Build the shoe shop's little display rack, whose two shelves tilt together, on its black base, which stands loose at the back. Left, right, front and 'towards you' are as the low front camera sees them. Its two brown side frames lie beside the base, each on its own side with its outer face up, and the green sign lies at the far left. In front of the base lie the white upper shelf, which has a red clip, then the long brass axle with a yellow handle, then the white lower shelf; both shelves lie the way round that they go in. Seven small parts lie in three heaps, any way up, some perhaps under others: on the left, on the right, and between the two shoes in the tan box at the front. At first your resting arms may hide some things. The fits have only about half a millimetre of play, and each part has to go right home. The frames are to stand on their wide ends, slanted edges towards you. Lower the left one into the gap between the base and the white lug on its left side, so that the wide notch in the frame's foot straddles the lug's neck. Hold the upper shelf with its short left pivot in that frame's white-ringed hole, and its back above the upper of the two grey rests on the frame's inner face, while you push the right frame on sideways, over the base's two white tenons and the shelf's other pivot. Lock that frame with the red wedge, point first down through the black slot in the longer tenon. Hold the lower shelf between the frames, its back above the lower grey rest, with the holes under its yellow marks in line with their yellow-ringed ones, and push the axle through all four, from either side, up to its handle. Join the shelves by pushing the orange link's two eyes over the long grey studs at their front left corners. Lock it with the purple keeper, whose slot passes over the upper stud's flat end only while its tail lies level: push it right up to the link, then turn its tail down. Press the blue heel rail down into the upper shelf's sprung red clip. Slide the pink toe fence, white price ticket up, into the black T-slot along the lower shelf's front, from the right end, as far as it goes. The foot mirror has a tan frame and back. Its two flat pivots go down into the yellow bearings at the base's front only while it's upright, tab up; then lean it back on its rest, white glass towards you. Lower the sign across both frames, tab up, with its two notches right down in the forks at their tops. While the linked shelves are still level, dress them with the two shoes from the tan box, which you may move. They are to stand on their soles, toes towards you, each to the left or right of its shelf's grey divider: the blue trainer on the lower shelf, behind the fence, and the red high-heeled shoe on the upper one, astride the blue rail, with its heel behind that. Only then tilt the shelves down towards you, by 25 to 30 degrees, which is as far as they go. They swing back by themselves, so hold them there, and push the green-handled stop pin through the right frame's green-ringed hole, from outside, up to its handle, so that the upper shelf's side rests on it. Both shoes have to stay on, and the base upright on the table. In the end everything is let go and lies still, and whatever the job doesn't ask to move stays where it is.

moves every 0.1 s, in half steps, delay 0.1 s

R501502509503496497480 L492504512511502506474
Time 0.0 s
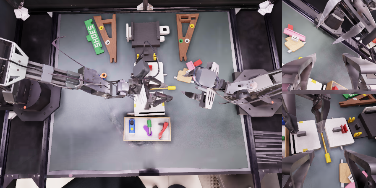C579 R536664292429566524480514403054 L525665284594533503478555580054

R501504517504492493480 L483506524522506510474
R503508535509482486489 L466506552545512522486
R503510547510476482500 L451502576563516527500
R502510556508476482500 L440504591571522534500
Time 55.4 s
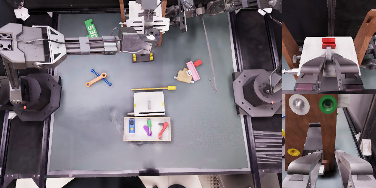C579 R517687372405530495505500400020 L503660363495554584400500494010

R484504490501500496490
R484500490
R482498485500502500490
R484498486 L503498497
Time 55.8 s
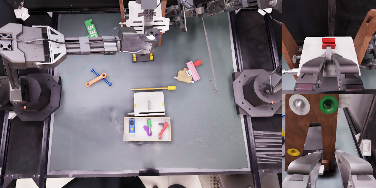C579 R517687372405531496505501400020 L503660363495554584400500494010

R485494489499500504490 L503498497
R486496487 L504500495
R486498487500498500490 L504500495
R486498487 L504500495
R486500487 L504500495
R486498487 L504500495
R486498487 L504500495
R486498487 L504500495
R486498487 L504500495
R486498487 L504500495
R486496487 L504500495
R486498487 L504500495
R486498487 L504500495
R486496487 L504500495
R486498487 L503498497
R486496487 L504500495
R489498488501498498490 L504500495
R492498491499496496490 L501500496
R497498491501496492490 L504500495
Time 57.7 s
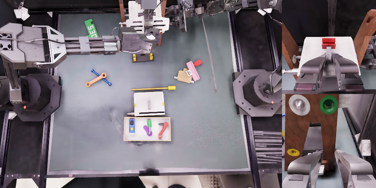C579 R517687372405531496504501400020 L503660363495554584400500494010

R498498493501496492490 L501500496
R495498490502498494490 L504500495
R491498489 L504500495
R489500488 L504500495
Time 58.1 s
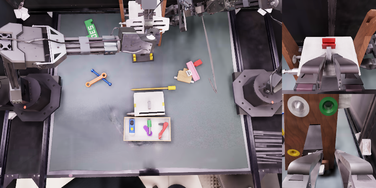C579 R517687372406534496505500400020 L503660363495554584400500494010

R487502489500498500490 L504500495
R484500490500496500490 L504500495
R481500494 L503500497
R480498491 L504500495
R482494490501498498490 L504500495
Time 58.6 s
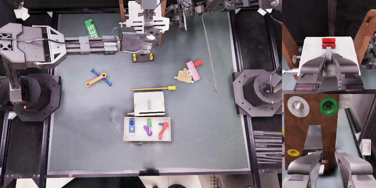C579 R517687373407535495505501400020 L503660363495554584400500494010

R481496487 L504500495
R483498488 L504500495
R483498488 L504500495
R483498488 L504500495
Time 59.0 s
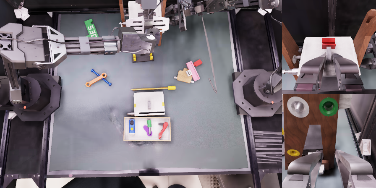C579 R517687373407536495505501400020 L502660363495554584400500494010

R483498488 L504500495
R483498488 L504500495
R483498488 L504500495
R484498486 L504500495
R483498488 L504500495
R483498488 L504500495
R484498486 L504500495
R483498488 L504500495
R484498486 L504500495
R484498486 L504500495
R484498486 L504500495
R485498489 L501500496500496500491
R487500489 L499500497500490500491
R489500490 L499500496500492500491
R494500494
R495500496
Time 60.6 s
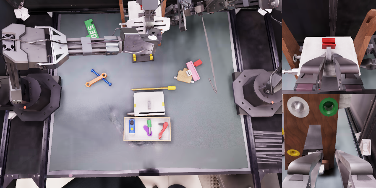C579 R517687373407536495505501400020 L502660363492554584400499491010

R499500497500496500490
hold
R503500499
hold
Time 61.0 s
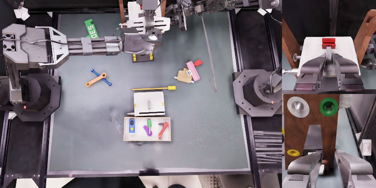C579 R517687373407536495506501400020 L502660362492554584400499490010

hold
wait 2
R500500500498498499490 L497500501
L496500501
R496500499499498496490 L489502501
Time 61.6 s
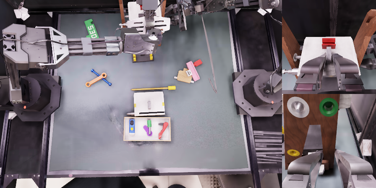C579 R517687372407537494507501400020 L502660362491554584400500490010

R496500501 L484500499501502498491
R496500499 L483500501
R496500501499502496490 L481498500
R495500503 L475498500
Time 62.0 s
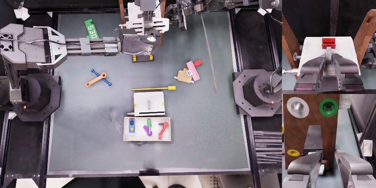C579 R517687372408538493508501400020 L502660362493553584400502491010

R495500503 L475498500
L477498501
L477496501
L478498501
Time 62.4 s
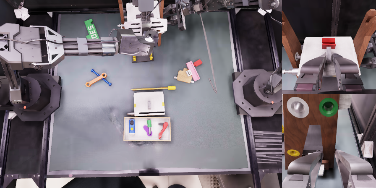C579 R516687372408540493508502400020 L501661362494554584400502492010

R503500503 L480496504
R504502506 L482496504
R504502506 L482498504
R503500505 L480496504
R504500506 L482498504
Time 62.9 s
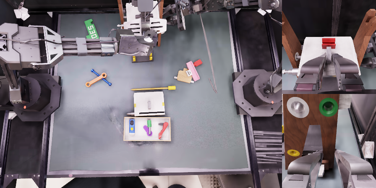C579 R515687372408540493508501400020 L500660362494553584400502492010

R505500504 L484496505
R506500506 L488498504
R506500506 L490500505
R506500506 L492498506
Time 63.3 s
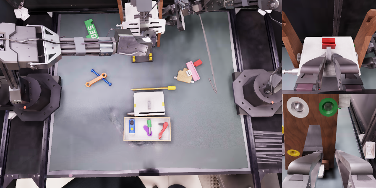C579 R515687371408540493508500400020 L499660361494554584400501492010

R506500506 L492500504
R506500506 L494498504
R506500506 L498498506
R506500506 L500500506
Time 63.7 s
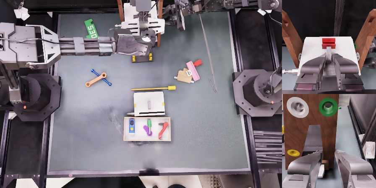C579 R515687371408540493508500400020 L498660361493554584400501491010

R506500506
R505500504
R503500503
R503500503
R503500503
hold
hold
R503500503
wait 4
R502500501 L498500499500500500514
R501500498 L495500496500502500510
R496498499 L495500496500502500507
R492500497499502497490 L497502491
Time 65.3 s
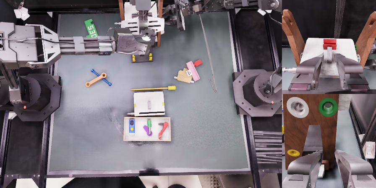C579 R515687371408540493508500400020 L498660362493553584400500492019

R489498496 L498500489
R483500494 L498502489
R482500496 L498500489
R482498496 L499502491
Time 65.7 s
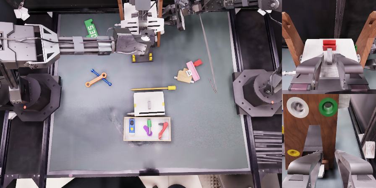C579 R515687372409540493507500400020 L497660363493553585400500492019

R484500497 L500502494
R484500497 L502504494
R484498497 L502502494
R483500494 L502500494
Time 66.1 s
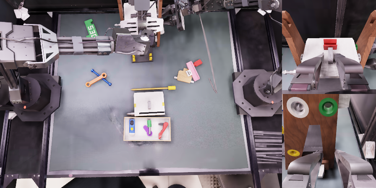C579 R515687372409541494507500400020 L497660362493554584400500492019

R484498497 L503500497
R487498496
R489500496
R491498497
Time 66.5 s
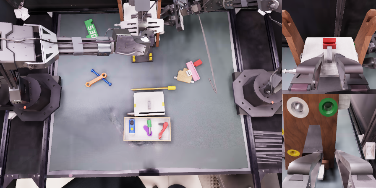C579 R514687372409541494506500400020 L497660362494554584400500492019

R493500496
R495500496
R495498496
R497500497
R495498496
R497500497
R497502497
hold
R499502497
R499502497
R499502497
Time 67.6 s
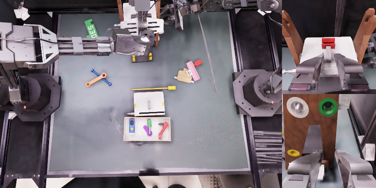C579 R513687372409541495506500400020 L497660362494554584400500492019

R499502496
R499502496
R499502497500500500514
R500502500500500500511 L499502502
R503506499500500500508 L499502502
R519518506500502494500
R524522510501504492500
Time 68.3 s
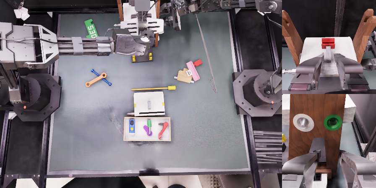C579 R510684370407537493507500400030 L498660362494554584400501492019

R523522512501504492500
R524522510501502492500
R523522508501502492500
R518518508500502494500
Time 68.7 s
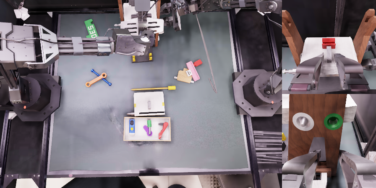C579 R511685370408538493508500400030 L498660362494554584400501492019

R515512505
R516506501 L498496493
R519500500 L500492487
R532488500 L501484473
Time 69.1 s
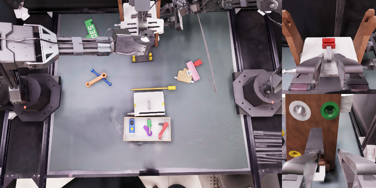C579 R513687371409541494507500400030 L497660361494554584400501492019

R544478500 L504474457
R564478479501496498505 L506468439
R577484460502492494505 L506472426
R591494429506486489500 L509490404
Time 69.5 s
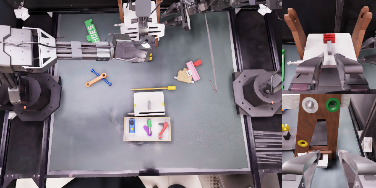C579 R522684370410542493508499400033 L498658354493554584400500492019

R601502407507482485500 L509506385
R605506394508478484500 L511526368
R605510388506474481500 L510540364
R604516385508472477500 L513556363497500503500
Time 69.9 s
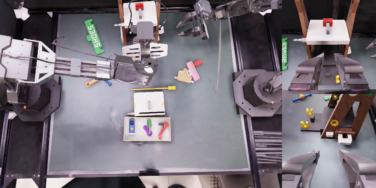C579 R540684354415550485518502402034 L500658334495553584400502492019

R602518385506470475500 L514558363
R591522387508466471500 L516558364497500503500
R581524392508462469500 L516560366497502503500
R558524416505468472500 L516562366
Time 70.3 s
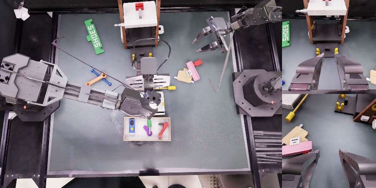C579 R557686336427564474536503407034 L503668310494555584400501493019

R536520436503474478500 L517562369496500501500
R517516461501484485500 L516562372
R507510479498492493500 L516560379496500501500
R504508489 L510546408495500503500
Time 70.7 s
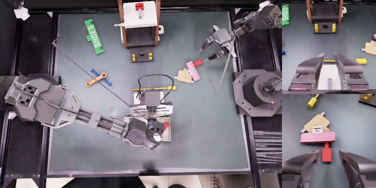C579 R563688327439572469547502412035 L506679288495556583400501493019

R501508490 L507532435
R501508492 L504518470
R501508492 L501508490
R501508492
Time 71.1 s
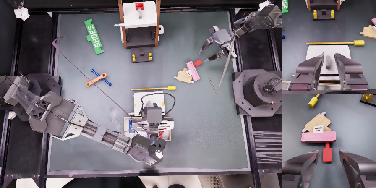C579 R563688327439573468548502412035 L508684277496558582400501494019

R500506494
R501504496
hold
hold
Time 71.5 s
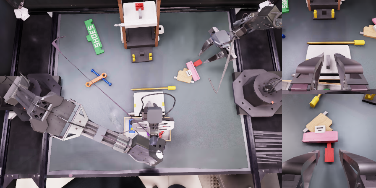C579 R564689326440573467548500412035 L508684277495558581400500494019

hold
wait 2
R498508499
R498516499
R498528499
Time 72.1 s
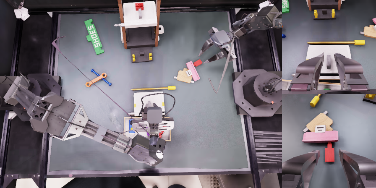C579 R564690326440573466548499412035 L508684277495558581400500493019

R500532500504500501500
R500530500
R500522500
R500520500
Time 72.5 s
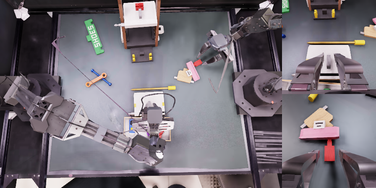C579 R564695326440573467548501413035 L508684277495558581400500493019

R499518502
R499518502
R500518500
R500512500
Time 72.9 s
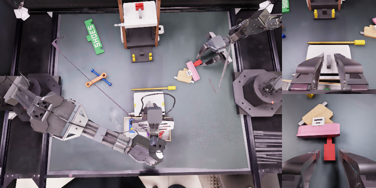C579 R563698326440573467548501412035 L508684277495558581400500493019

R501510498
R499508502
R500506500
hold
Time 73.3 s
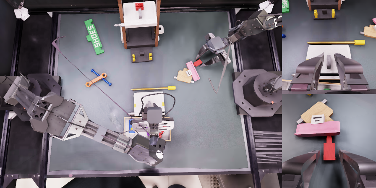C579 R563700326439573467548501412035 L508684277495558581400500493019

R503504499
hold
R502502501502498501466
R503502499500498500466
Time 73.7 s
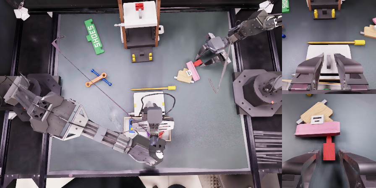C579 R563700326439572467548501412028 L508684277495558581400500493019

R502502501500500500480
R502502501500500500481
R502504501500500500481
R502502501500500500481
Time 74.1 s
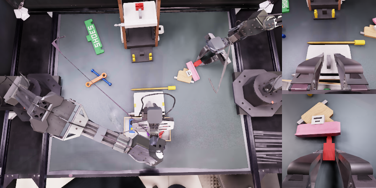C579 R563700326439572467549501413020 L508684277495558581400500493019

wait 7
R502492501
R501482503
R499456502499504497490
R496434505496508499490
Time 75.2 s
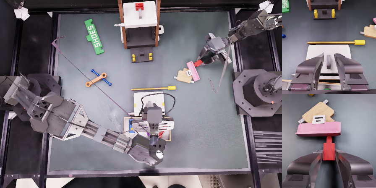C579 R564698325440573467548500412020 L508684277495558581400500493019

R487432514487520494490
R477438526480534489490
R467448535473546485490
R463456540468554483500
